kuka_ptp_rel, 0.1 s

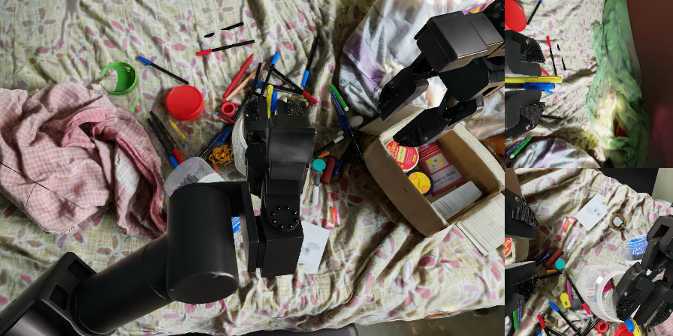R joints -105 -68 100 -106 -28 18 80, 431 -250 247, -10 36 -93, 96 29 1, 28. L joints -37 13 -58 -119 64 39 81, 491 -71 228, 92 -9 -39, -12 -99 -4, 16. Camera 212 -8 753, 32 -4 -95, -11 -99 0

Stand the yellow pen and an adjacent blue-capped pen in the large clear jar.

R: GRIP(28.3)
L: PTP_REL {A1 0.57, A2 0.09, A3 -0.38, A4 0.25, A5 -1.10, A6 -0.96, A7 -0.20}
L: GRIP(12.6)
